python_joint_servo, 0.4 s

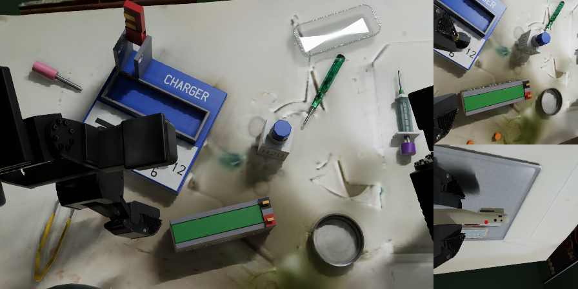R joints -59 -68 94 -111 -100 38 -87, 379 -475 79, 41 -71 -57, 3 -62 79, 21. L joints -56 47 -75 -129 42 63 -20, 328 22 92, 7 -49 -87, -100 -8 -3, 59. Camera 139 7 857, 31 -8 -95, -2 -100 8
right.servo_j([-1.028, -1.195, 1.635, -1.934, -1.750, 0.664, -1.526])
right.gripper.move(0.021)
left.servo_j([-0.977, 0.828, -1.315, -2.243, 0.736, 1.099, -0.344])
left.gripper.move(0.059)

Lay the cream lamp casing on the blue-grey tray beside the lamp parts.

right.servo_j([-0.977, -1.132, 1.652, -1.838, -1.717, 0.579, -1.546])
right.gripper.move(0.005)
left.servo_j([-0.807, 0.784, -1.207, -2.312, 0.839, 1.169, -0.126])
left.gripper.move(0.060)
